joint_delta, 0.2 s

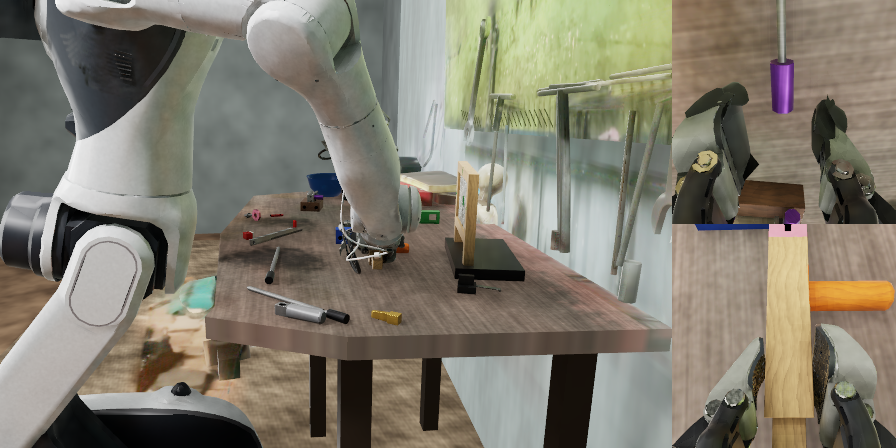R joints -3 -62 -49 -75 -24 -19 -26, 404 -22 23, 10 86 -50, 99 -12 0, 28. L joints -26 -51 83 -83 -46 -4 -17, 424 430 32, 20 -2 -98, -10 -100 0, 35. Camera 214 -1083 336, 10 97 -24, 99 -11 0

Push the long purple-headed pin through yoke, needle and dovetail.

R500500500500500500500472 L516497493510498500510493
